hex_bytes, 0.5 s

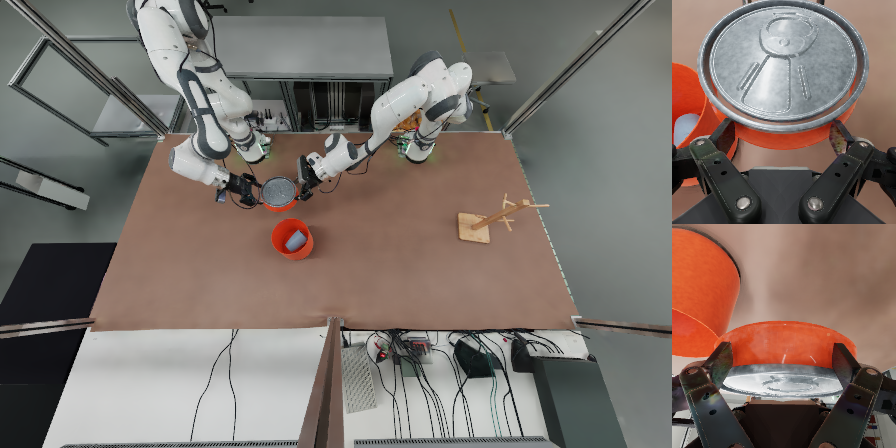R -356 824 441, 57 82 5, -16 5 99, 83. L -208 838 467, -76 64 -15, -18 2 98, 84. Camera 1067, -1 94 34, 100 1 0

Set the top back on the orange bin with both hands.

7D956D80E7FD8097FD0017E45787E1800800800002
